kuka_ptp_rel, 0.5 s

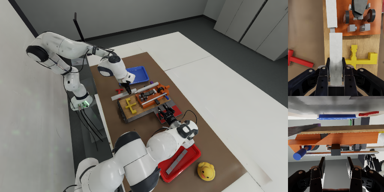R joints -13 36 17 -106 82 95 41, 594 -121 132, -6 100 1, -100 -6 3, 47. L joints -12 -16 -33 -129 -1 125 -41, 400 85 202, 17 1 -99, 1 -100 -1, 25. Camera 245 -528 951, 26 55 -79, 90 -43 0

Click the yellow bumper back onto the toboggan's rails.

R: PTP_REL {A1 0.55, A2 -0.02, A3 0.07, A4 0.01, A5 0.45, A6 0.40, A7 -0.03}
R: GRIP(46.1)
L: PTP_REL {A1 -1.65, A2 5.63, A3 -5.06, A4 3.42, A5 4.98, A6 -0.05, A7 -10.15}
L: GRIP(0.0)
